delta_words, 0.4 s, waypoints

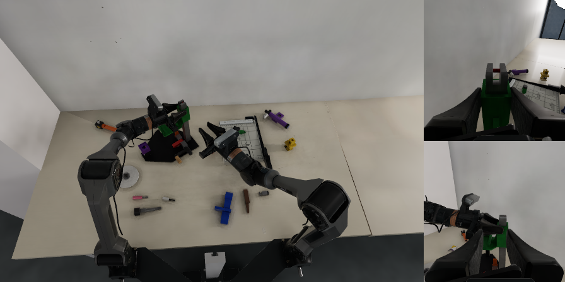R -20 719 497, -67 -5 74, 74 3 67, 29. L -124 787 635, 81 18 57, 58 -1 -82, 36. Camera 992, 0 85 53, 100 0 0

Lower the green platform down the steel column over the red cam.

R right 0 tipaway 0 L right 1 up 15 tipaway 1 tipright 1 close 2
